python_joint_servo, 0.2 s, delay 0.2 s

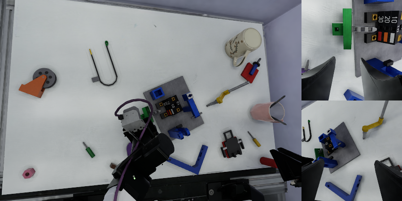R joints -33 33 53 -51 -40 12, 198 -297 267, 91 19 -38, -3 -86 -50, 82. L joints -45 84 48 -15 -18 -69, 272 59 73, 63 -21 -74, 31 -81 49, 41. Camera 297 199 700, 12 -23 -97, -2 -97 23
right.servo_j([-0.574, 0.569, 0.931, -0.883, -0.703, 0.218])
right.gripper.move(0.082)
left.servo_j([-0.793, 1.470, 0.832, -0.269, -0.307, -1.197])
left.gripper.move(0.041)

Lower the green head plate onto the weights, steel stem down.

left.servo_j([-0.762, 1.570, 0.816, -0.135, -0.277, -1.171])
left.gripper.move(0.042)
